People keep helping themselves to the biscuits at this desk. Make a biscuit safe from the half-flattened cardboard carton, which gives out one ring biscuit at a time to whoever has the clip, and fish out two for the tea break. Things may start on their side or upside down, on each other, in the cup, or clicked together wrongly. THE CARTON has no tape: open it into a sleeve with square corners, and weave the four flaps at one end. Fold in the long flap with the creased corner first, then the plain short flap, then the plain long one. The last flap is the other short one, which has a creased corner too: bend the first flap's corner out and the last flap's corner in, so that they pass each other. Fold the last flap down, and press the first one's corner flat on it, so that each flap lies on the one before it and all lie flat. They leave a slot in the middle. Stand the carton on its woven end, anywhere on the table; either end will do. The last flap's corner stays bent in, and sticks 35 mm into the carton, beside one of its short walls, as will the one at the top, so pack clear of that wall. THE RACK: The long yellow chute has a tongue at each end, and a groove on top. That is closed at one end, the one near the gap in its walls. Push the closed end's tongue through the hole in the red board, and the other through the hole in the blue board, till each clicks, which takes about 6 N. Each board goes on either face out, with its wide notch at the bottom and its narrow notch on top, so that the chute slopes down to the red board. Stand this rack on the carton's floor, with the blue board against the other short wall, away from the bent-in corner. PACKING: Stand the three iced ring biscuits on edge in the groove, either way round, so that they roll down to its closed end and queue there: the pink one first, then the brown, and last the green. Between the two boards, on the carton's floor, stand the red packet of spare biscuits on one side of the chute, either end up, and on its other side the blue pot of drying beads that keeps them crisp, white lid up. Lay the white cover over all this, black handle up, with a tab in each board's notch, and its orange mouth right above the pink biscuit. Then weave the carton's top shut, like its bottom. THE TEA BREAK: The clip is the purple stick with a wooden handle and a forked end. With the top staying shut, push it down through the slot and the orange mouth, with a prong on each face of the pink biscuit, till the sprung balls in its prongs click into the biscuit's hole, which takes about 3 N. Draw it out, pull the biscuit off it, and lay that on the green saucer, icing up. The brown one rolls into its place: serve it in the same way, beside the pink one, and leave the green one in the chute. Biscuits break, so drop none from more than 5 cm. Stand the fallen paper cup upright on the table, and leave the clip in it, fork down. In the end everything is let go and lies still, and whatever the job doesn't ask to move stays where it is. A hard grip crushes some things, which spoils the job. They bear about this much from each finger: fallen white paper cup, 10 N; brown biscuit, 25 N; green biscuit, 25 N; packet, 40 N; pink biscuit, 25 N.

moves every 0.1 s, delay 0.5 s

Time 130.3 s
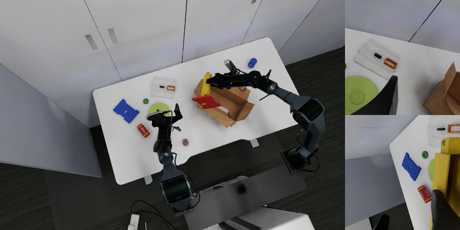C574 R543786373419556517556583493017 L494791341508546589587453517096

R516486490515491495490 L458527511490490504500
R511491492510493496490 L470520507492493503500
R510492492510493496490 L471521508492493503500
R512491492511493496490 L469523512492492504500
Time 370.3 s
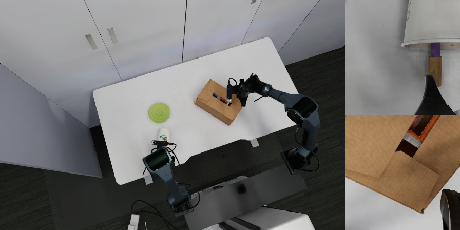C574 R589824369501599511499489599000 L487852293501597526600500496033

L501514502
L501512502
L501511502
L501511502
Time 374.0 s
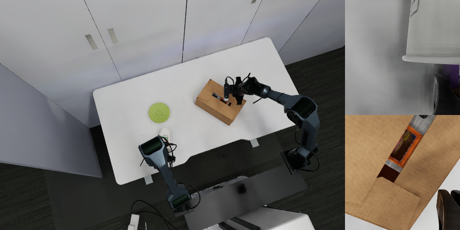C574 R580824375488596526497474596007 L487862290502597524600499496016

R457478503514492521506 L487489467498500505490
R462478499512492519512 L476486480495498508490
R467479497510493517510 L465482490493496511490
R471481495509494515505 L461481495491493511490
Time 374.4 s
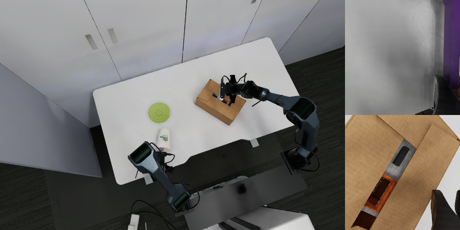C574 R569821379470587539498459591019 L485860278502597524600499496016

R473481493508494515500 L465475501493490509490
R474479491508493515500 L470468507495488507490
R475479490507493515500 L475465510497487505490
R476478489506493516500 L485464515501487501490
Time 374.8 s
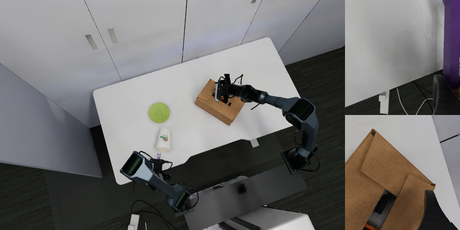C574 R556815381450572547501445584033 L479857269496598521600505496016

R477477487506493516500 L493463521504488498490
R477477485506493516500 L498462525507488497490
R484484488504495511500 L500473517506492497490
R483479485504494513500 L502474527509491496490
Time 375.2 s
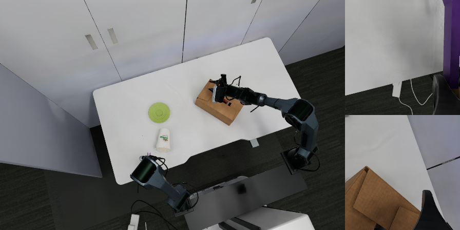C574 R548808379436559549504439579035 L468849270485598512599514504016

R480474480505492517500 L501471540512489495490
R479470476505490519500 L499472548513486494490
R481470475505490519500 L499477548512484494490
R484473476504491517500 L499482545511484494490
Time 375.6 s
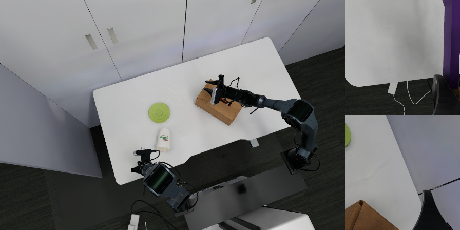C574 R541802376425545548509434575035 L465838276485598512598513517016

R490482483503494511500 L500484544510485493490
R495490490501497506500 L503486543509485492490
R498497495500498503500 L505486543509485492490
R499499496 L504489529506489494490
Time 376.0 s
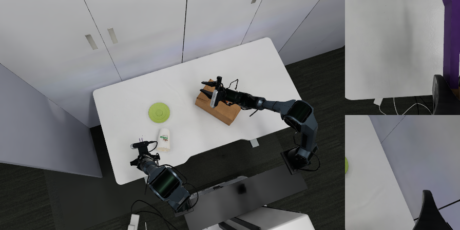C574 R535794371415530544514432572035 L465831288489597521596505527016

R499499496 L505489529506489494490
R500499497 L507487533507489493490
R500500498 L509485540508487491490
L507487530507490493490
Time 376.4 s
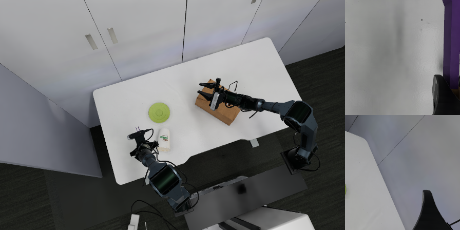C574 R532789367410519540517431571035 L465827303492595530591495541016

L509487530506490492490
L512485533506490491490
L515483539507488490490
L511486529506491493490
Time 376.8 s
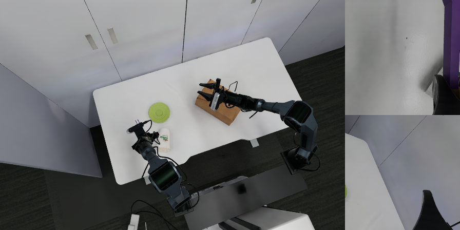C574 R532788366410518539517432571035 L467824314495594535586486549016

L513485528506491492490
L516484530506491490490
L519481536507490488490
L514484527505492491490
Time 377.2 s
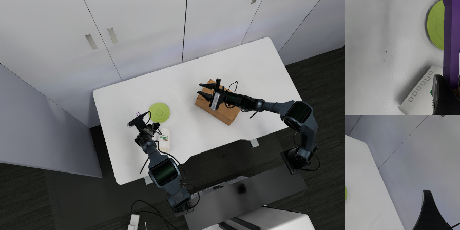C574 R532788366409517539517432571035 L470821324500592540579476556016

L516484526505492491490
L520482528505492490490
L524480533506491488490
L518483525505493491490
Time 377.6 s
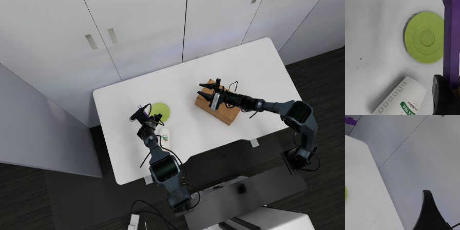C574 R532788366409517539517432571035 L476817336505589545571465562016

L519482524504493490490
L522481526504493489490
L527477530505492487490
L521481522504493490490
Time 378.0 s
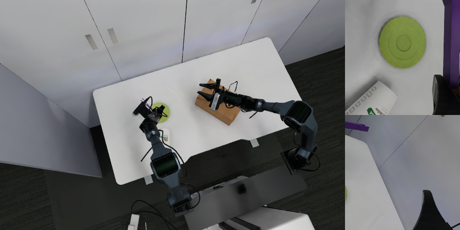C574 R532788366409517539517432571035 L481814344510587549563457564016

L522481521503494489490
L525480522503494488490
L530476526503494486490
L523480519503495489490
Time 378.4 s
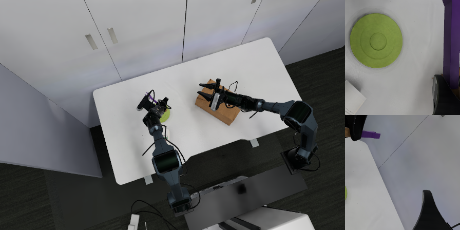C574 R532788366409517539517432571035 L488810352515584552554449567016

L524479518503495489490
L527478518502495488490
L532476521502495487490
L526479516502496489490
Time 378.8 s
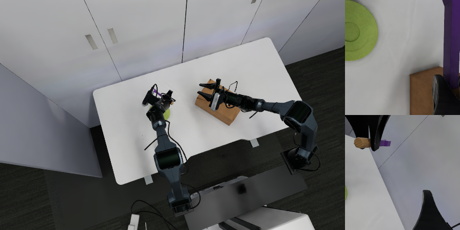C574 R532788366409517539517432571035 L497805361523580555543441568016

L522481513502496490490
L519482510502496491490
L518482510502497492490
L516483509502498493490
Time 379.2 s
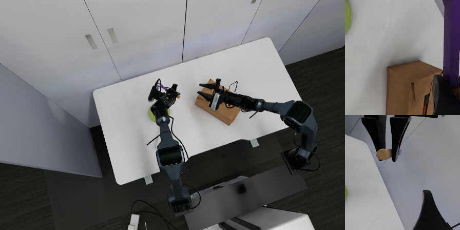C574 R532788366409517539517432571035 L506801367530577557532436570016

L513484507501498494490
L510485506501498495490
L509486505502498495490
L508487505502498496490
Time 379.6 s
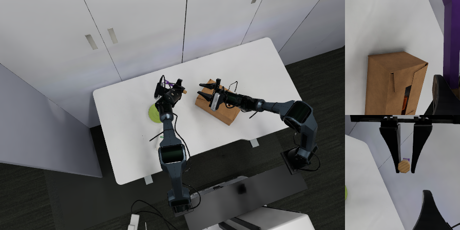C574 R532788366409517539517432571035 L513798370535574558524433570016

L508487505502498496490
L508486505502498496490
L505487504502498496490
L503489503502499497490
